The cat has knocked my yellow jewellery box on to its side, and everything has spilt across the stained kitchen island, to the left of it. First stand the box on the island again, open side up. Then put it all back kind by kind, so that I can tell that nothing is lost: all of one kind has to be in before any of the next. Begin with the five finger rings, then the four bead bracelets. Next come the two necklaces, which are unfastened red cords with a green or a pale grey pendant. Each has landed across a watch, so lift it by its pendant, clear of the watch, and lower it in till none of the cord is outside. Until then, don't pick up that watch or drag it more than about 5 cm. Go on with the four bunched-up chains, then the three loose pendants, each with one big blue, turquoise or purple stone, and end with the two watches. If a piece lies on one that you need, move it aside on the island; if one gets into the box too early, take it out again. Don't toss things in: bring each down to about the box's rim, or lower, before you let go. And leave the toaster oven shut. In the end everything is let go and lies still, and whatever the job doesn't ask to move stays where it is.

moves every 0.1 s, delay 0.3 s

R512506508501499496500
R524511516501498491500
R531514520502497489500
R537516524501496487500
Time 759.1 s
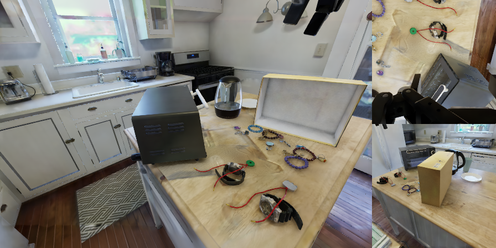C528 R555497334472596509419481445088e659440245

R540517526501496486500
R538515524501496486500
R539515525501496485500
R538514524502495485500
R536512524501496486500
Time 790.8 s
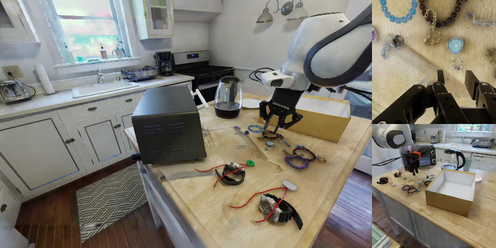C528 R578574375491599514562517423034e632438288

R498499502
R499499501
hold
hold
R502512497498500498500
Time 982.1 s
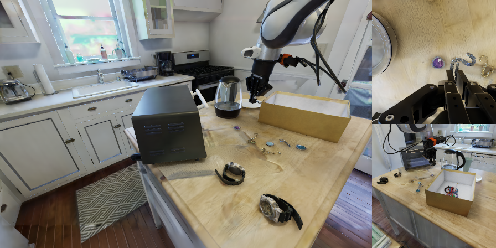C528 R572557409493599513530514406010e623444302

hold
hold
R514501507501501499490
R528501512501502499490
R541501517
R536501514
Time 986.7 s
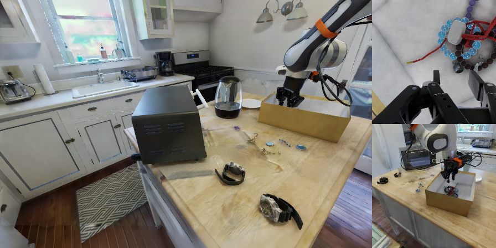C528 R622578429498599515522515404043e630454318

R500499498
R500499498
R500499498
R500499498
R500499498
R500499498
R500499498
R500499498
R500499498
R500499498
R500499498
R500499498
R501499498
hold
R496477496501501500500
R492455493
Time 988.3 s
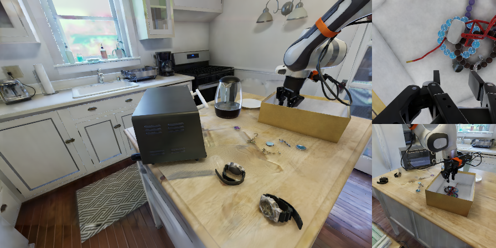C528 R622578429498599514522514404043e630453318

R479443483501502501500
R468439473
R462458465501503500500
R460479463500503500500
R463495463500504500500
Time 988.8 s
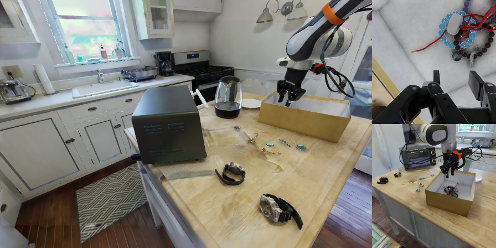C528 R619567427496599515522515404043e631449313

R476503474500504499500
R477507477501504499500
R475509479501503499500
R469510477502503500500
R475508484503503500500
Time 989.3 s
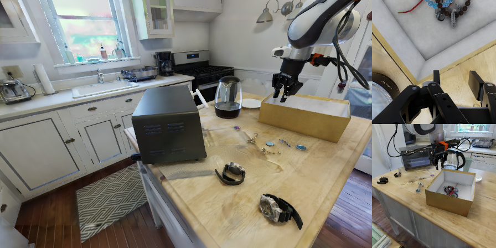C528 R604559414494599513520514403043e631443301

R474509484503503500500
R474511483503504500500
R470514480503504500500
R475512485503503500500
R474513484503503500500
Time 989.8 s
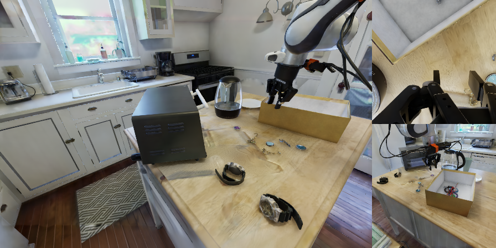C528 R594562405493599512519513403043e630442298

R472513483503503500500
R469515481503504500500
R474512486503503500500
R474515486502503500500
R473518486502503501500
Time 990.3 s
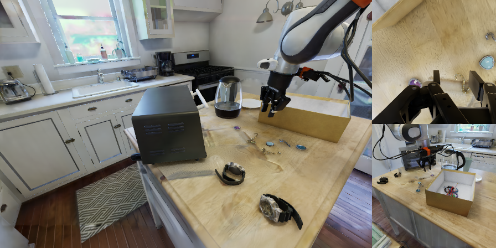C528 R584568396493599512517513402043e628441297

R470522484502504501500
R475520490502503501500
R479529494500503499500
R485534499498502497500
R487537503497502496500
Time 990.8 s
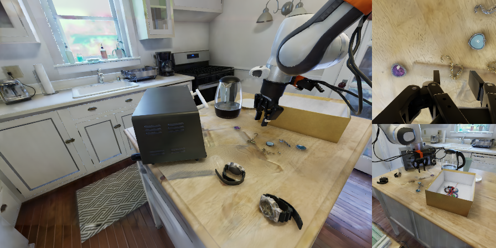C528 R574573387492599511515512402043e625442296

R487536506497502496500
R487529510498502497500
R489524512498502497500
R491521512499502497500
R492518512498502497500
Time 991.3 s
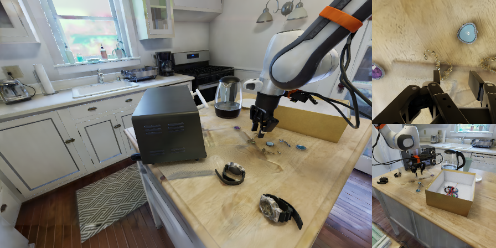C528 R570583382494600505515506401043e621444300

R493516511498502497500
R493515511498502497500
R494515510498502497500
R494513510499502497500
R494512510499502497500
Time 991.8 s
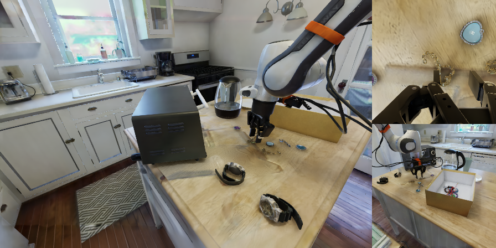C528 R569588382496600502515503401043e618447304

R494511510500502497500
R494510510
R494509509
R495508509
R495507509
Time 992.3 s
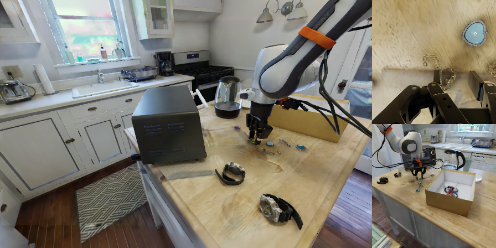C528 R569591382498600500514500401043e616449307

R496506510
R496506510
R496505509
R498504506
R500502504
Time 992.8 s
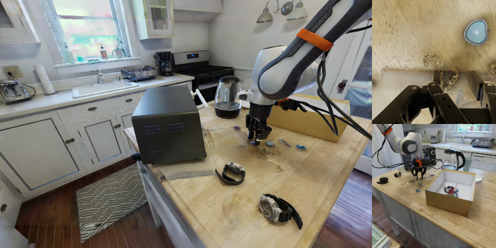C528 R569592383499600500514500401043e616450307

R502501502
R502499501
R502499500
hold
hold
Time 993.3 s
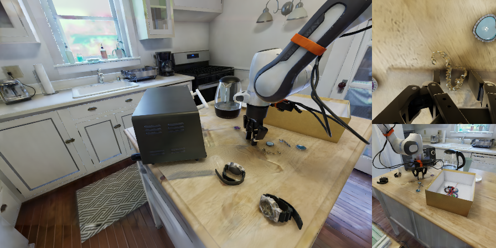C528 R567593385500600501513501401043e614451309

hold
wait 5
R501499499499500500460
R501499499499500500460
R500499499499500500461
R500500500500500501471
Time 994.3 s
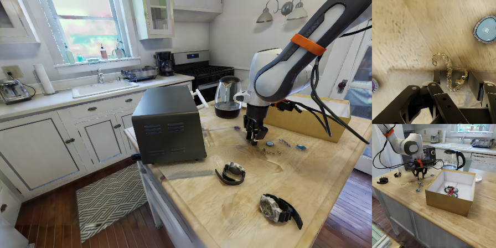C528 R568593385500600501513500401041e614451309

R500500499500500501475
R500500499500500501475
R500500499500500501475
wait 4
R500481500505500504490
R500461501510500507490
R505443504512500508490
R511432504511499507490
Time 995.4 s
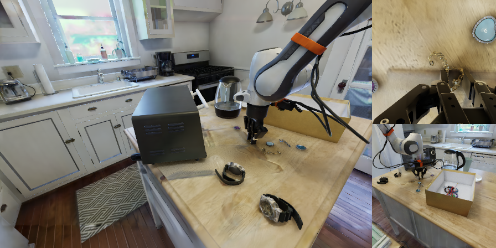C528 R568593385500600501513501401025e615451308

R519430508508499504490
R525433512505499502490
R530438515
R532442517
R522460513
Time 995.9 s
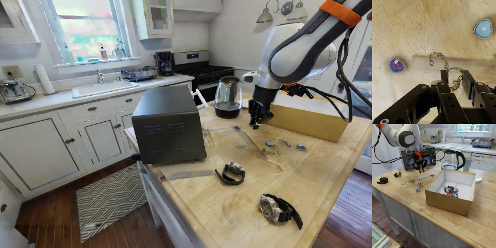C528 R570574389493599512512513402025e622443298

R511476508
R501490503
R497498502
R497499502
R497499502
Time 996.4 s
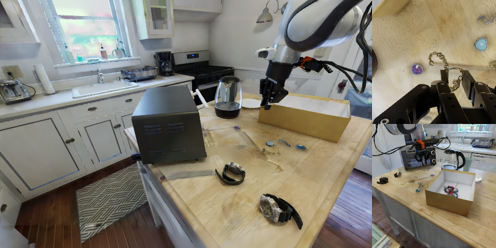C528 R579557393492599515512515402025e630439290

R496499503
R496499503
R496500503
R497501502
R498502501
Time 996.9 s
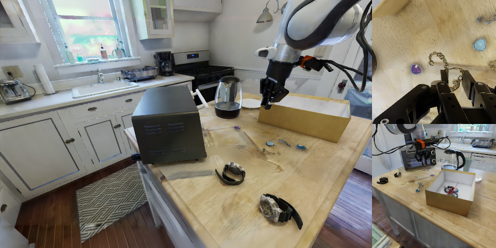C528 R579557393493599514512515402025e630439290

hold
hold
hold
hold
hold
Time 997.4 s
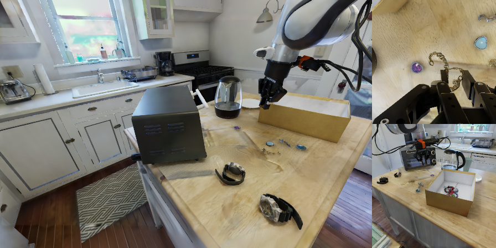C528 R578557394493599513513514402025e629439291

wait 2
R511499510501505500490
R522499521501509500490
R530499531501513500490
R526500528500512500490
R527502529500513500490
R527503531499514501490
R530503534499516501490
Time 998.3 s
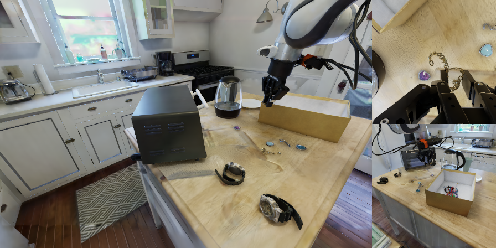C528 R585556400493599515505515401025e630439293

R525502529499513501490
R527502530499514500490
R527502531499515500490
R531502535499516501490
R525503529499513501490
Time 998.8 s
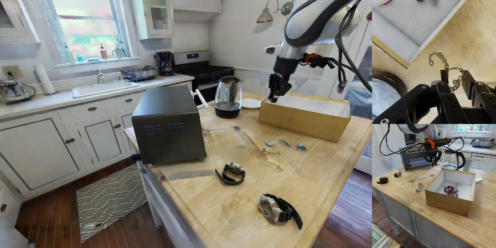C528 R595556410494599516492515401025e630441297

R527504531499514501490
R528505532499515501490
R531505535499516501490
R526505530499514500490
R524515528499514501490
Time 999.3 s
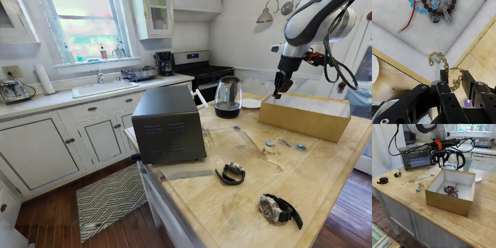C528 R605556420495599516477515404025e630444303

R522524527499515501490
R522531527499516501490
R518528523499514501490
R512529518500511501490
R506527514501508501490
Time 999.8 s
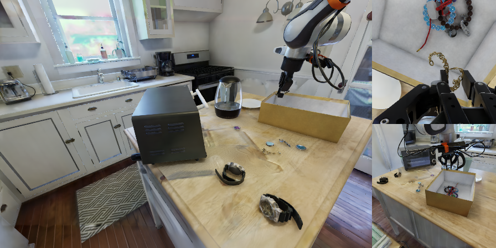C528 R614559429497599516463513408025e629448310

R503526510501507501490
R503523508501506501490
R503520507501506501490
R503517507502505501490
R503514507502505500490
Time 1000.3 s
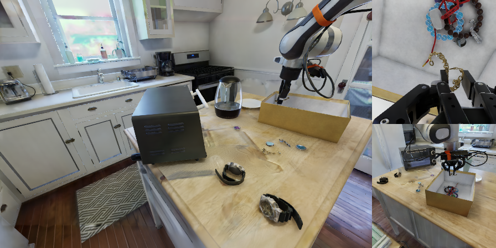C528 R618569433498599514455511412025e628453317

R502513507502505500490
R502513506501505501490
R502513506501504501490
R502511506501504501490
R502508506502504501520
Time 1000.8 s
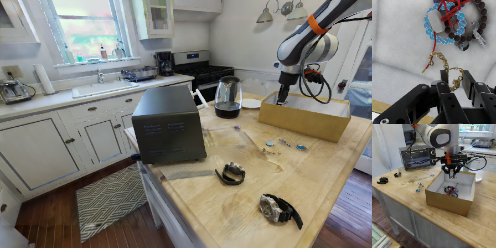C528 R618574434498599514452511413025e627455320

R501505506502503501520
R501504505502503501520
R501503505502503501512
R501503504502503501500
R501503503501503501500
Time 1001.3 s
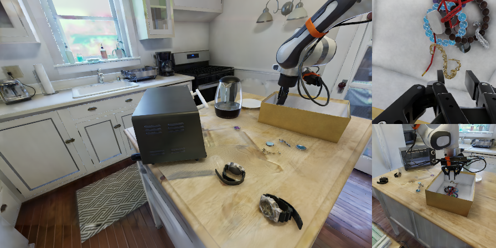C528 R618577434498599513452511413043e627457321

R500503501
hold
hold
hold
hold
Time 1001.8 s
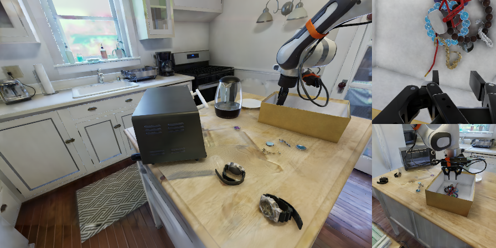C528 R618577435497599515449511415045e627457322

hold
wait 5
R498477495500501500500
R495454491501503500500
R485441475500507501500
R476437458499511503500
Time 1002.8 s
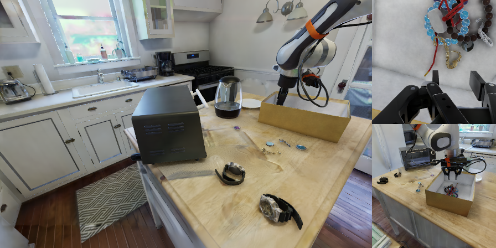C528 R618577435497599515449512415045e627456321

R472455445498513503500
R473475439497512503500
R476491437497512503500
R485499450497509502500
R486503453498509502500
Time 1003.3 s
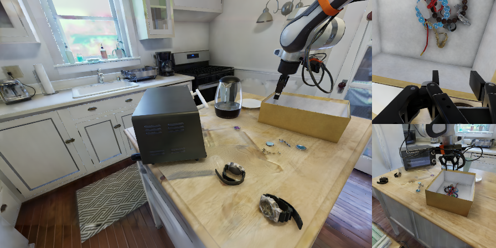C528 R611560430497598518440512421045e628449311

R485504455499509502500
R481505452499510502500
R485503460500508502500
R483505459500508503500
R483507457500509503500
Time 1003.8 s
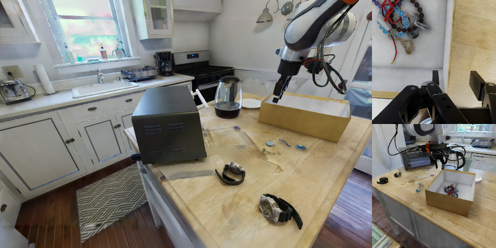C528 R602560415496599515430508429045e629443302

R480510453499510503500
R484507460499507503500
R483508459499507503500
R482509458500509503500
R479511454499510503500
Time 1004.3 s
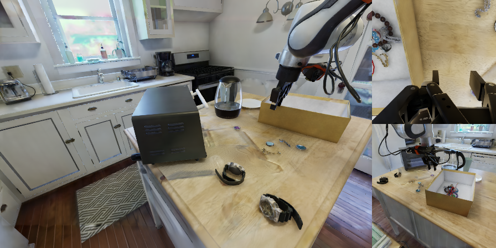C528 R595563403496599515422506437045e629441296

R483508461499508503500
R483508460499508503500
R483509459499509503500
R480511455499510503500
R484508462500507503500
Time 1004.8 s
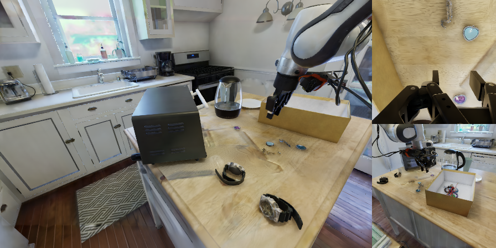C528 R587568391494599514416503446045e630439291

R484511462499508503500
R484513461499509503500
R482517457498510503500
R486513465499507502500
R490521471496505500500
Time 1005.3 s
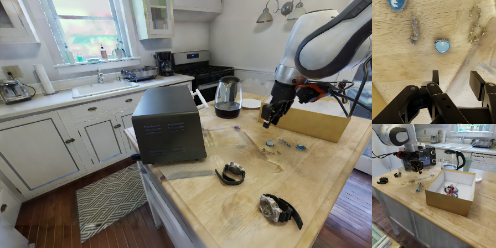C528 R579572379493599514411500455045e629438288

R495526478495503498500
R497530483494502497500
R496532485494502497500
R495527489495502498500
R494522494495502498500
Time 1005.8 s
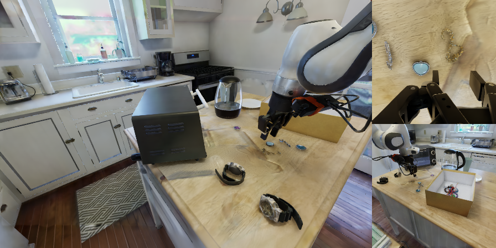C528 R575580368494599511408499462045e626439289

R495519497495501498500
R496516498495501498500
R496514498495501498500
R497513496495501498500
R497512495495501498500
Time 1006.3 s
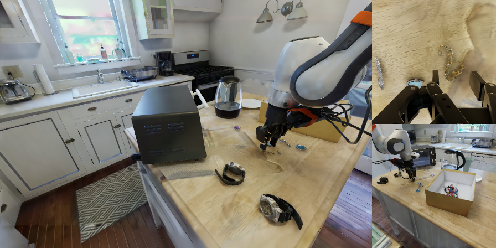C528 R574587366497600507407500462045e622441293

R498510495495501499500
R498508495495502499500
R498507495495502499500
R498506494495501499500
R498505494496501499500
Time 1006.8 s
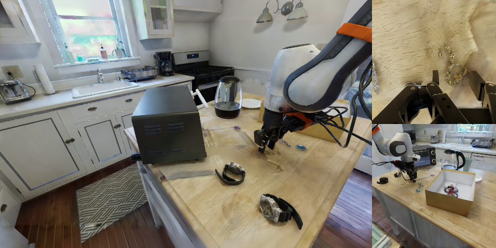C528 R574591367499600505408501462045e620443297

R498504494496501500500
R499503494496501500500
R499502494496501500500
R499502494496501500500
R499501495
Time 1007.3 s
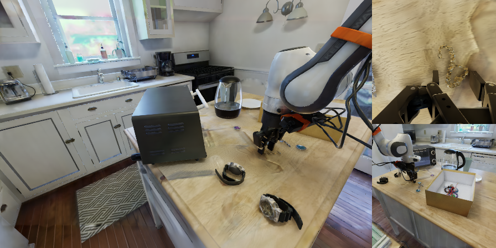C528 R574593367500600503407501462045e618444298

R499501497
hold
hold
hold
hold
